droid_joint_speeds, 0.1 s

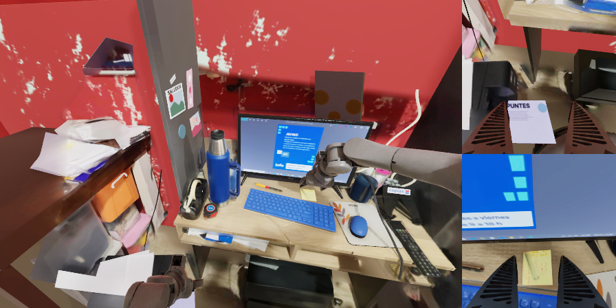R joints 21 -52 -90 -75 118 -28 -42, 715 -342 56, 53 -12 -84, -23 -97 0, 82. L joints 68 0 1 -101 1 55 0, 421 219 -203, 47 -1 -88, -2 -100 0, 119. Base. Camera 48 25 657, 85 1 -53, 1 -100 -1

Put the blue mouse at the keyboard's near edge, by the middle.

[0.13, -0.05, -0.21, -0.13, 0.02, 0.04, 0.00, 0.30, 0.00, 0.00, 0.00, 0.00, 0.00, 0.00, 0.00, 0.01, 0.000, 0.000, 0.00]
